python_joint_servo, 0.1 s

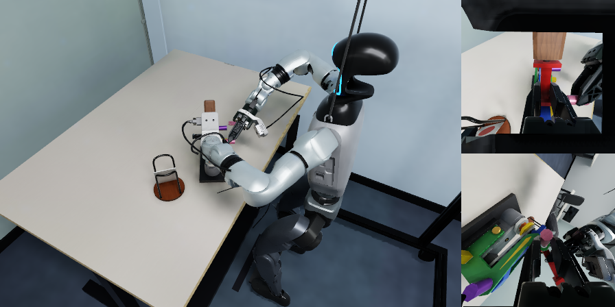R joints -101 -45 105 -1 -26 -16 -8, 277 91 143, 11 87 -48, -34 49 80, 16. L joints -52 80 -45 -10 -70 17 -27, 333 118 167, 53 -73 -44, -81 -58 -2, 14. Camera -94 711 843, 35 -59 -73, -86 -52 1
right.servo_j([-1.756, -0.791, 1.832, -0.015, -0.447, -0.282, -0.133])
right.gripper.move(0.016)
left.servo_j([-0.901, 1.393, -0.792, -0.166, -1.224, 0.304, -0.475])
left.gripper.move(0.014)

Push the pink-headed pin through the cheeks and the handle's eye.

right.servo_j([-1.746, -0.782, 1.830, 0.013, -0.442, -0.298, -0.155])
right.gripper.move(0.000)
left.servo_j([-0.898, 1.390, -0.792, -0.164, -1.223, 0.298, -0.479])
left.gripper.move(0.000)
